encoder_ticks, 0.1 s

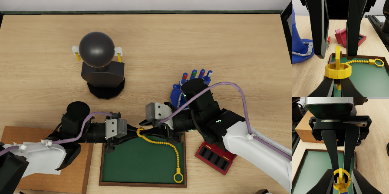R joints 33 85 44 -4 -51 -36, 225 -6 155, -3 89 -45, 100 3 -1, 22. L joints -29 95 24 47 55 18, 221 16 116, 4 -97 -24, -100 -4 1, 10. Camera 6 -1 871, 40 -1 -92, -1 -100 1
2423,3010,2552,2001,1473,1639,22,1712,3124,2326,2585,2677,2255,10

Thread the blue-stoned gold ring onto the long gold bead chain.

2424,3010,2552,2001,1473,1639,22,1712,3124,2326,2585,2677,2255,0
